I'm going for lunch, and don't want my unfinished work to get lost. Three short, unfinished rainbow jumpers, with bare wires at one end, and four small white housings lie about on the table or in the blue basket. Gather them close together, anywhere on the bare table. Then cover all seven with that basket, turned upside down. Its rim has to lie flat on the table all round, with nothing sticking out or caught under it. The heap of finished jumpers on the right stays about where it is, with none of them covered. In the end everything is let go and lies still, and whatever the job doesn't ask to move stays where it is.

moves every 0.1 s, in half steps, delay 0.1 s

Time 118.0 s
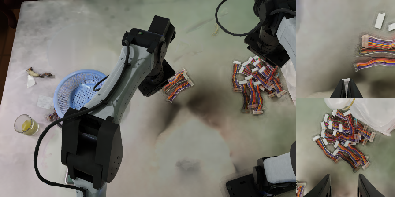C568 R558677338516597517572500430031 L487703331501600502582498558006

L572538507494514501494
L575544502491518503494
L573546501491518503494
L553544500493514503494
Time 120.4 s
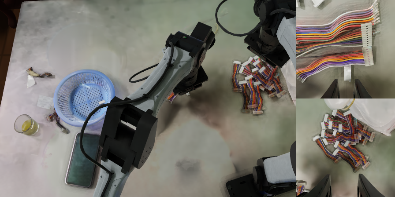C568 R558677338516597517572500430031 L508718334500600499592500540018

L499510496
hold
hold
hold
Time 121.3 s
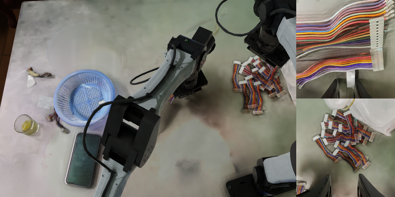C568 R558677338516597517572500430031 L507720333499600498592501539018

L502496502
L502494502
L502494502
L502454502
L502412502500498500500
L494386511507480497500
L485388520511464496500
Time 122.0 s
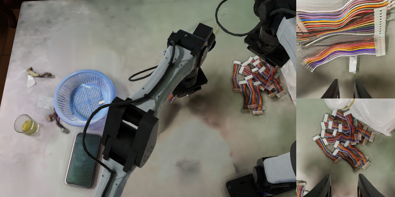C568 R558677338516597517572500430031 L507711332499600496592503540018

L454420509507454497500
L435430514511448496500
L429446511509456495500
L418460507507454497500
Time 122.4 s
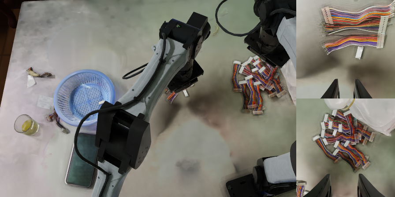C568 R558677338516597517572500430031 L500702331499600496582503557018

L415472501504454499500
L425478498504460499500
L421476500504458499500
L417472499506456499500
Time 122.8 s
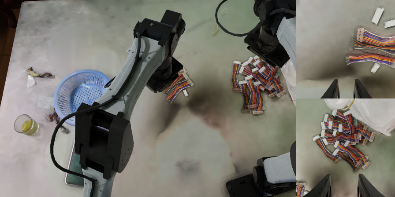C568 R558677338516597517572500430031 L488701331500600496569503572018

L425474498504460499500
L419474500506458499500
L417476499506456501500
L426478496504462501500
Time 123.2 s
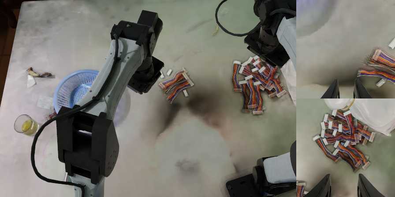C568 R558677338516597517572500430031 L476700330500600496554503584018

L419476498504458501500
L415478497506456501500
L425478498506462501500
L421476498506456501500
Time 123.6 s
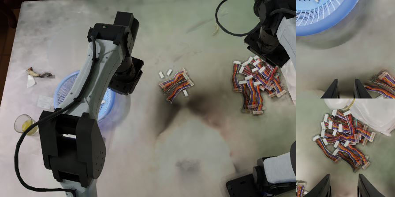C568 R558677338516597517572500430031 L464699329501600496536503593018

L417478497506452501500
L414480495504446501500
L416480495504442501500
L430484495504442501500
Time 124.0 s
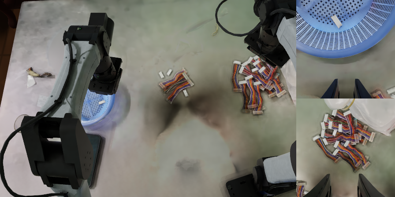C568 R558677338516597517572500430031 L452699329501600497514503599018

L438488494504440501500
L448496494504440501500
L454502495504440501500
L464508494504450501500
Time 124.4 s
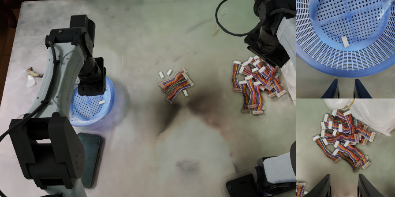C568 R558677338516597517572500430031 L445700328501600497486503599018

L472508496504460501500
L479504495504472501500
L483500495504480501500
L484500496504486501500
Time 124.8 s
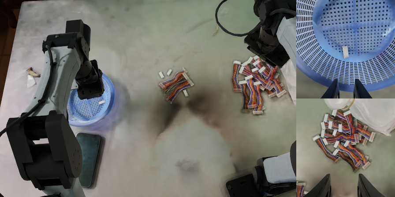C568 R558677338516597517572500430031 L443704328501600498473503596018

L484500496504490501500
L486496496504492501500
L486496496502492500500
L486498498504492501500
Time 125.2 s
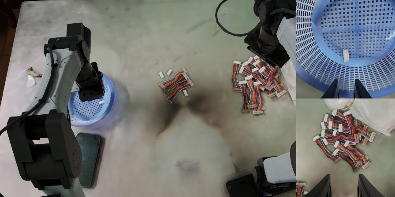C568 R558677338516597517572500430031 L443706327501600498472503596018

L486498498504492501500
L486496496502492500500
L486490498502492500500
L486490498502494500500
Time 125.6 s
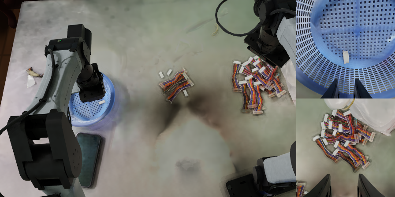C568 R558677338516597517572500430031 L443707327501600498471502596018

L486490498502494500500
L486490498504494501500
L490490498502494500500
L494490499
L498492502
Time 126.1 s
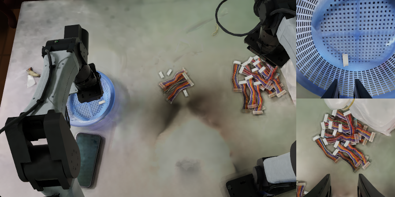C568 R558677338516597517572500430031 L441707327501600499469502595018

L497492504
L499494504
L499496504
L499496504
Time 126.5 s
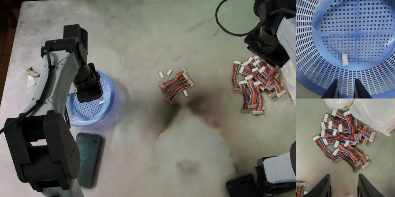C568 R558677338516597517572500430031 L441706327501600499468501595019

L500496502
L500496502
L500496502
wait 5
L500520500
L499544496
L500566486498498502500
L501582470492498501500
L500574472490498500500
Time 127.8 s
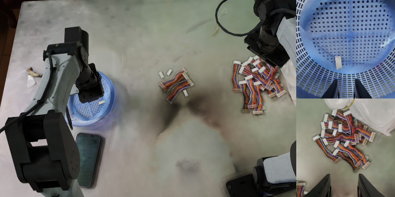C568 R558677338516597517572500430031 L441712329501600504468497595018

L500566474490498500500
L500562474490498500500
L501564470488498500500
L501558468486500500500
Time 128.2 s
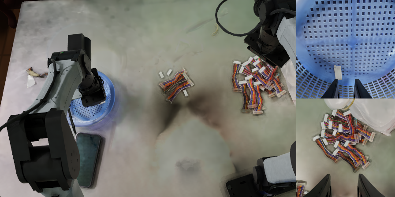C568 R558677338516597517572500430031 L441716328501600505467495594019

L501554468486500500500
L501550470486500500495
L500546472486500500495
L500544474488500500495
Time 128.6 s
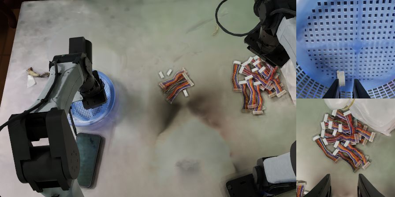C568 R558677338516597517572500430031 L441717328501600505467495594014

L500544474488500500495
L500544472486500500495
L500542474486500500495
L501536478488500500495
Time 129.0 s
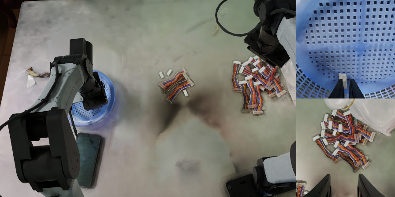C568 R558677338516597517572500430031 L441719327501600503467497594005

L500526484492500501495
L500526484492500501500
L499526484492500501500
L500524484492500501500
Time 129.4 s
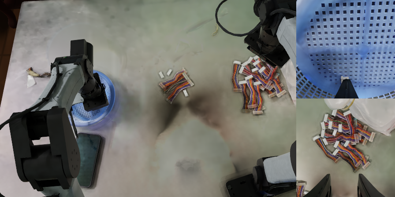C568 R558677338516597517572500430031 L441719327501600503467497594000

L500524484492500501500
L500524484492500501508
L500522484492500501500
L500494486492500501500
L500468486492500501500
L499428494494500501500
L498388516
L496400538514500502500
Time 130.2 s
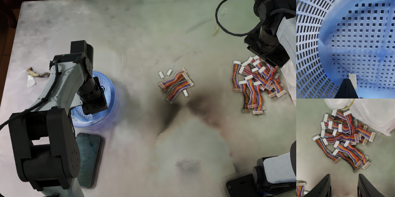C568 R558677338516597517572500430031 L441714321502600492467508594000

L496430538518500503500
L496454524516500502500
L497458520514500502500
L497458520514500502500
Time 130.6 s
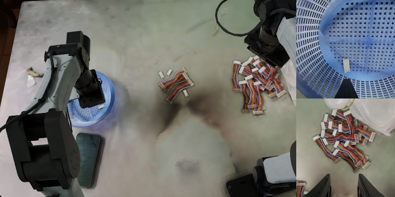C568 R558677338516597517572500430031 L441710324501600494467506594000

L497462518512500502500
L498472512510500502500
L499488506
hold
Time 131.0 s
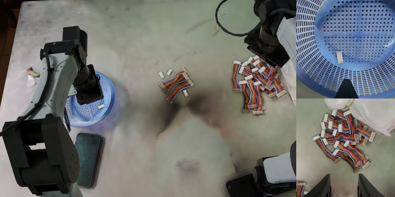C568 R558677338516597517572500430031 L441705326501600500467500594000

hold
hold
L502502500500500500522
L504500501498500500522
L506504501498500500511
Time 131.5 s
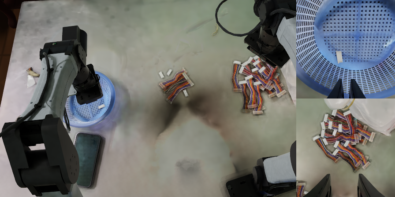C568 R558677338516597517572500430031 L441705326501600500467500594021

L508506503
L508508501
L506508501
L504508501
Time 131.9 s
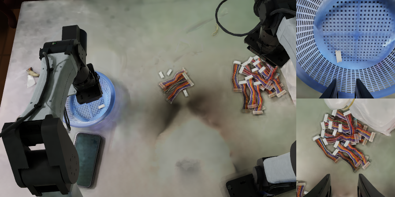C568 R558677338516597517572500430031 L441705326501600501466500594021

L504508501
L504508501
L504508501
L504508501
L502508500
L502508500
L502508498
L502508498
L502504498
L502504498
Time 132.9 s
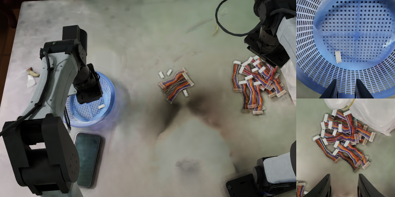C568 R558677338516597517572500430031 L441706326501600500466500594021

L502502498
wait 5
L500516490500506500500
L497530481500514500500
L498528475498512500500
L496526473496514499505
L495522479500514500505
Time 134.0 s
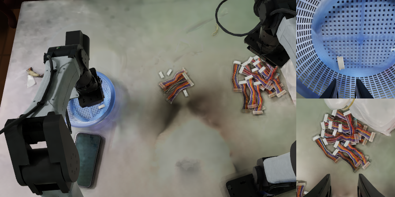C568 R558677338516597517572500430031 L441711325501600500470501596023

L494524477500514500500
L493514479498510500500
L494508485500506500500
L494508489
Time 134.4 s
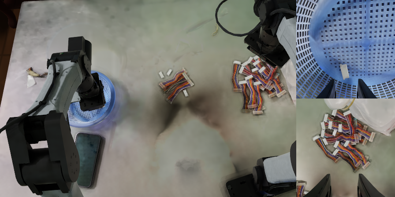C568 R558677338516597517572500430031 L441714324501600499475501597025

L494512487
L494514485
L494516485
L494516485
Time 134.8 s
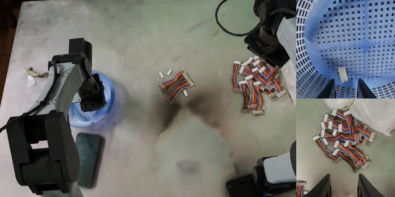C568 R558677338516597517572500430031 L441716324501600501476499597025

L494512485
L494510485
L494508485
L494508485
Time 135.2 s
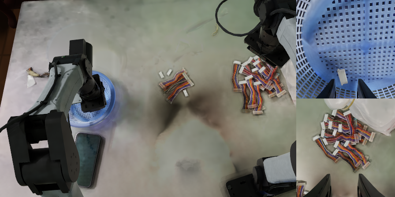C568 R558677338516597517572500430031 L441717324501600501476499597025

L492508485
L492508485
L496506489
L497500493
L496498497
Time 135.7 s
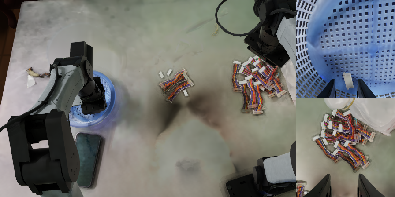C568 R558677338516597517572500430031 L441718322501600499477501597025

L496496499
L496496501
L498496502
L498496502
L500496500
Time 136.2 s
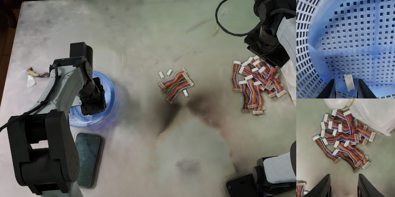C568 R558677338516597517572500430031 L441718322501600499477501597025

L500496500
L500496502
L500494502
L500494502
L497496506502488500500
L495498507502476500500
L497502508500478500495
L497504508500484500495
L499510508502490500500
L499514508500494500500
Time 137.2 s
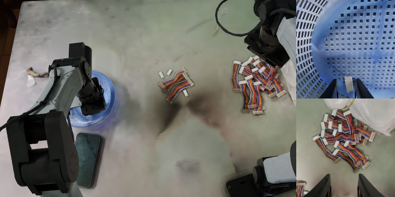C568 R558677338516597517572500430031 L440718323501600500469500595021

L500520502
L501524496
L501526492
L502530488494496499500
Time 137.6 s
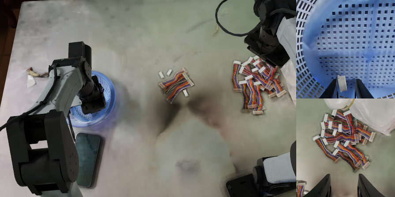C568 R558677338516597517572500430031 L440719324500600502469498595021

L502526490494496499495
L501520492494496499495
L501518492494498499495
L501518492494498499495
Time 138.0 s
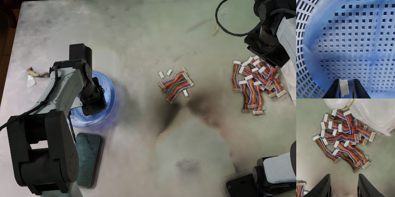C568 R558677338516597517572500430031 L440720323500600502468498595015

L501518492494498499495
L501518494494498499495
L501516494496498499495
L501514496496498499495
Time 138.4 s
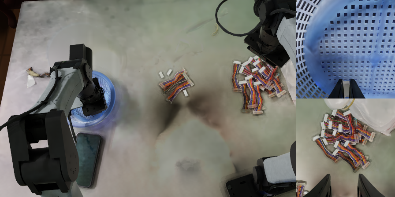C568 R558677338516597517572500430031 L440720323501600501467499594006

L501514496496500499495
L501512496496500499495
L501512496496500499495
L501512496496500499508
L501510496
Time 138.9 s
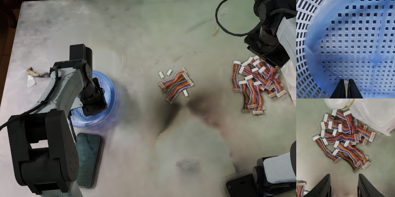C568 R558677338516597517572500430031 L440720323501600501467499594006

L501492496
L500474498
L500448502
L500424514
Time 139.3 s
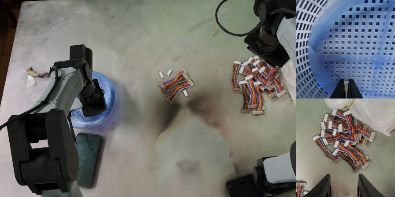C568 R558677338516597517572500430031 L440719320501600495467505594006

L500400528510500502500
L499386532514500502500
L499406530518500503500
L497430530520502503500
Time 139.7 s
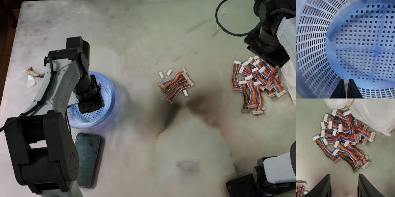C568 R558677338516597517572500430031 L440710321501600493467507594006

L499446522516502502500
L499450520514502502500
L499450520514502502500
L499454520514502502500
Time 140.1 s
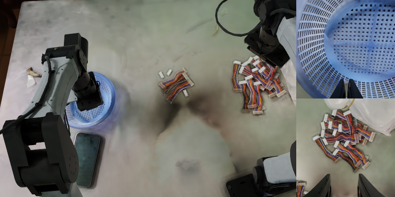C568 R558677338516597517572500430031 L440709321501600494467506594006

L500460516514500502500
L500472510510500502500
L501486504
hold
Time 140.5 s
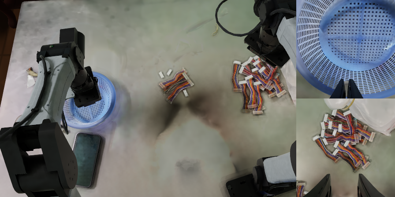C568 R558677338516597517572500430031 L440703324500600500467500594006

hold
hold
L530502501498506500490
L560502503498512500493
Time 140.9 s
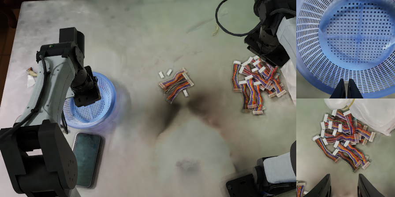C568 R558677338516597517572500430031 L440703323500600500467500594006

L576504504500516500494
L586506505500516500494
L584508505498514500494
L588508506498512500494
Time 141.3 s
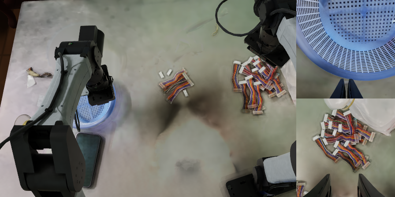C568 R558677338516597517572500430031 L453702324500600501476499597006

L562512504498508500494
L563522500494508499494
L569530501492508501494
L587532501492512501494
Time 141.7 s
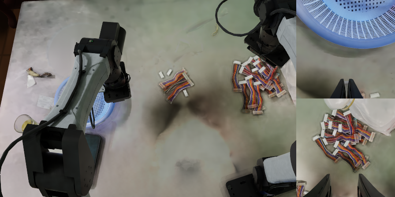C568 R558677338516597517572500430031 L464701326501600504482497598006

L567532498492510501494
L563534498492508501494
L567534498494510501494
L585540499492514501494
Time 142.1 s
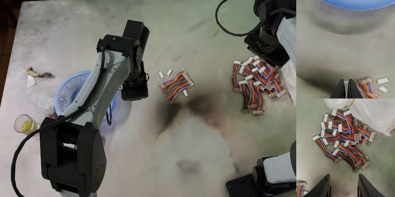C568 R558677338516597517572500430031 L476702327501600503489497599006

L563536496492510501494
L563538498491510503494
L569536499491512503494
L567536498494514501494
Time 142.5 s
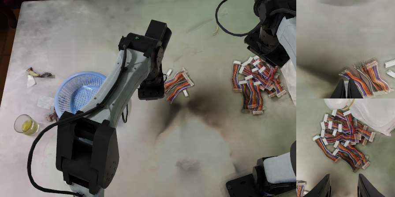C568 R558677338516597517572500430031 L487704328501600503496497600006

L568544494494516501494
L563544496491518503494
L547542497491514503494
L539550494491518503494
